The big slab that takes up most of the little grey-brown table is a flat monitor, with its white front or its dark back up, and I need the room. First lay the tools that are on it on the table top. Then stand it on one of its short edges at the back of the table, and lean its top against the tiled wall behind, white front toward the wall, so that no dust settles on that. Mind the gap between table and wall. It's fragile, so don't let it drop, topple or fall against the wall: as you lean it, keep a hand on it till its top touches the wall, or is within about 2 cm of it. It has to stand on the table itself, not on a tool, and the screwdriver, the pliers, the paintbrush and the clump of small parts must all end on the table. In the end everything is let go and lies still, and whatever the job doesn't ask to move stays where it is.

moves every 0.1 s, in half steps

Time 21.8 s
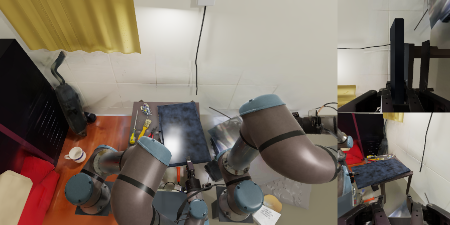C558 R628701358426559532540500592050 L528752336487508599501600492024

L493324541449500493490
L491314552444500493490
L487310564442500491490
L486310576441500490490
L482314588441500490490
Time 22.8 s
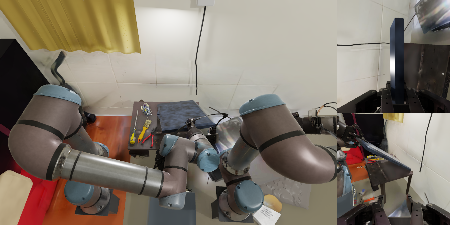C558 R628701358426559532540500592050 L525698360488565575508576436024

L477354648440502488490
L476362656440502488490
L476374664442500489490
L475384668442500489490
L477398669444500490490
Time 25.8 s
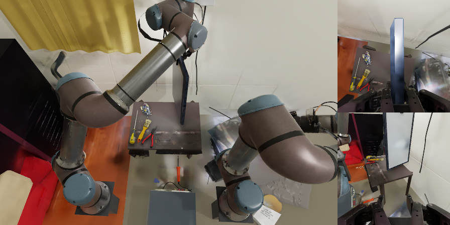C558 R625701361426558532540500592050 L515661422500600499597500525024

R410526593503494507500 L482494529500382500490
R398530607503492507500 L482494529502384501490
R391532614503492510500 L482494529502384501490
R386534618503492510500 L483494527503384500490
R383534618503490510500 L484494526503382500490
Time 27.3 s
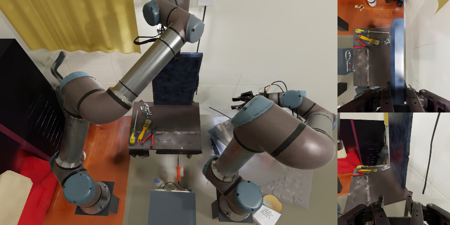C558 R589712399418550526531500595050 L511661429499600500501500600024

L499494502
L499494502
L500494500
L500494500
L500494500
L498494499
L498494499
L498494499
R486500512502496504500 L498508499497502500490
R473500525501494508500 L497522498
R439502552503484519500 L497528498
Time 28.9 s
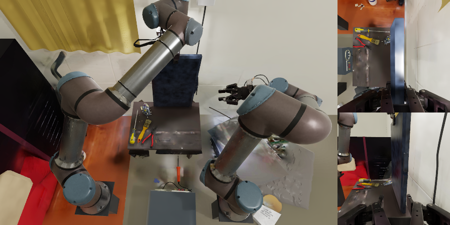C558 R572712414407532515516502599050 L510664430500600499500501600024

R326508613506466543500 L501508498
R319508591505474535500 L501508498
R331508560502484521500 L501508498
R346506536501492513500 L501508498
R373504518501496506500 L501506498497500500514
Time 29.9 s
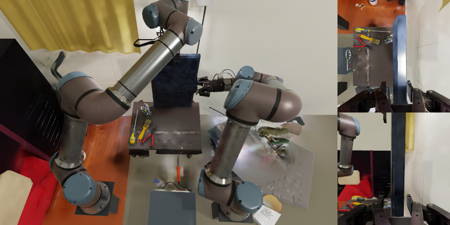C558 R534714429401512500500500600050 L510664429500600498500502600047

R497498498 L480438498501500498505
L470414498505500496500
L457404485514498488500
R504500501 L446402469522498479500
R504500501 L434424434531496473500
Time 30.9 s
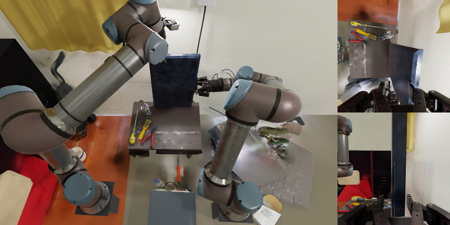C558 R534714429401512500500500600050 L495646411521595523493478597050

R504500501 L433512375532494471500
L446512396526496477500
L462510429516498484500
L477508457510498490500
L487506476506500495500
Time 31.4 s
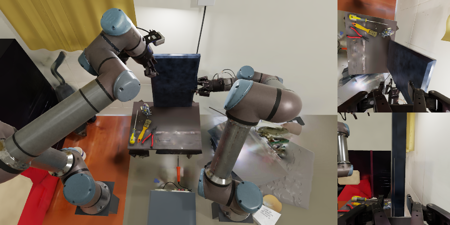C558 R534713429401513500500500600050 L488647397531588535488467594050

L494504488
L497504493
L498504496
L500504497
hold
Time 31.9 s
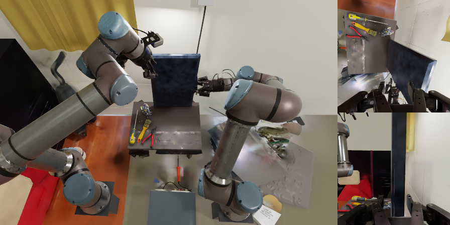C558 R534714429401513500500500600050 L487648396532588536488466593050

hold
hold
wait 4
R495500504500500500460
R491500509500500500460
R491500509500500500460
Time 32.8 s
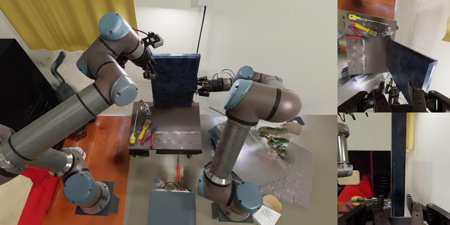C558 R534714429401512500500500600045 L487648396532588536488466593050

R494500508
R495498507500500500460
R499498504500500500473
R499498512494500501475
R499498519490500500475
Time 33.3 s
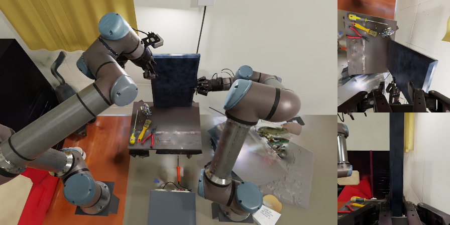C558 R533714431401512500500501600024 L487648396532588536488466593050

R500500532483500500475
R500500542477500501490
R501502547473500500490
R501502552471500499490
R501504552471500499490
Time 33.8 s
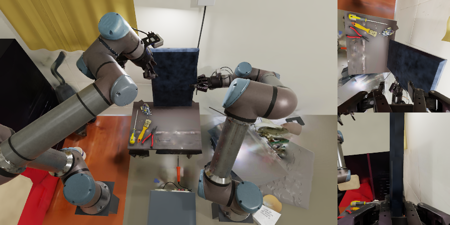C558 R533714436401512499500511599024 L487648396532588536488466593050

R501506552470500501490
R501506547473500500490
R502506543476500500490
R501506533480500501490
R502506526484500499490
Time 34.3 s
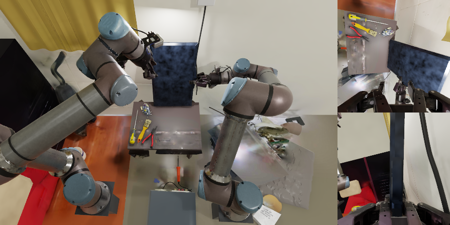C558 R533715443401512497500526597024 L487648396532588536488466593050

R501504520488500499490
R501504516491500499490
R502502511493500500490
R500502510494500501490
R501502506
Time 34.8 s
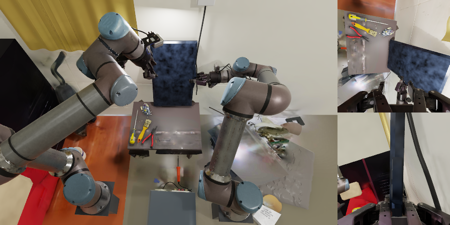C558 R533715446401512497500531595024 L487648396532588536488466593050

R502500504
hold
hold
hold
hold
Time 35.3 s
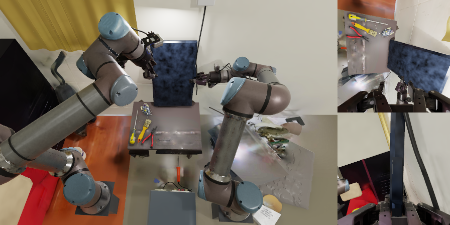C558 R533715446401511497500532595024 L487648396532588536488466593050

hold
R501500498500500500514
R503500500500500500505
R503500500500500500511
R503500500500500500511
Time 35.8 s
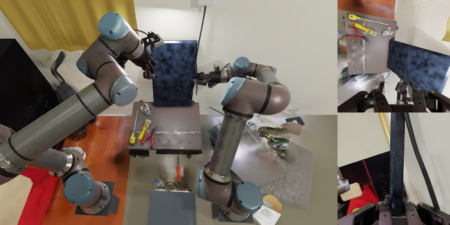C558 R533715446401511496500532595029 L487648396532588536488466593050

R502500501500500500517
R502500501500500500508
R517500500500500500509
R532500500500500500506
R559502500
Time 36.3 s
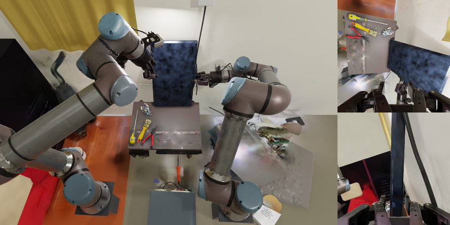C558 R535715446401511496500531595042 L487648396532588536488466593050

R580502500
R596502496
R606502489
R611502468
R612502449
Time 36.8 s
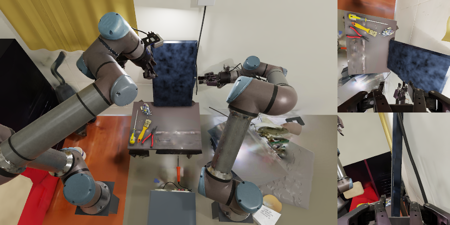C558 R547715445401511496500531595042 L487648396532588536488466593050

R597500446
R579498446
R554496462
R533498474
R518498485
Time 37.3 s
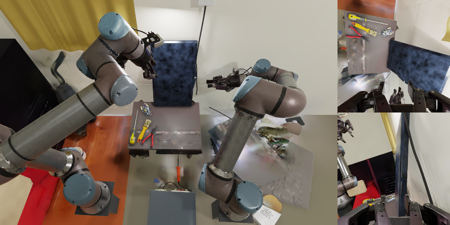C558 R560716438401511496500532595042 L487648396532588536488466593050

R507498493
R502498497
hold
hold
hold
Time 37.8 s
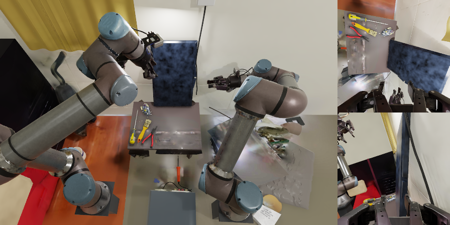C558 R560715438401511496500532595042 L487648396532588536488466593050

hold
hold
hold
hold
hold
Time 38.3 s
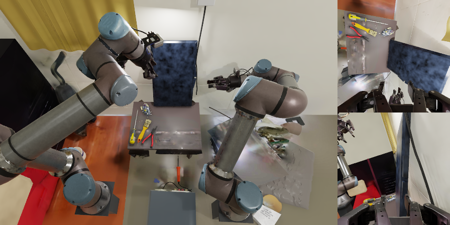C558 R560715437401511496500531595042 L487648396532588536488466593050

hold
hold
hold
hold
hold
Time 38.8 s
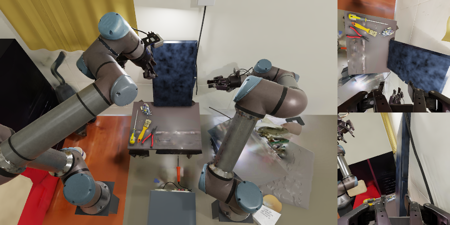C558 R560715438401511496500531595042 L487648396532588536488466593050

done
